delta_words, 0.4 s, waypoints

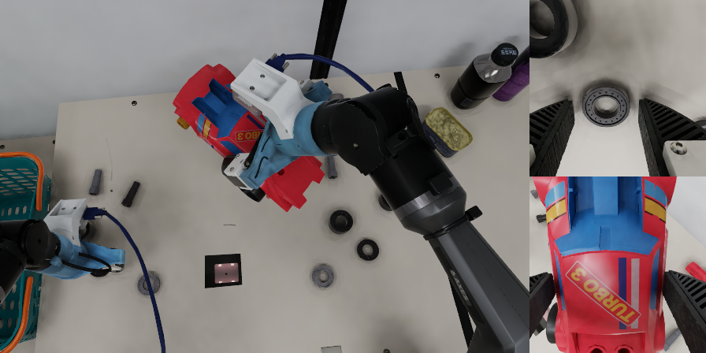R -20 495 239, -48 81 34, 59 1 81, 95. L -322 707 71, 0 100 -2, 100 0 5, 55. Camera 723, -1 94 33, 100 1 0

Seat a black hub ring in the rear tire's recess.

R right 0 close 41 L right 0 close 29
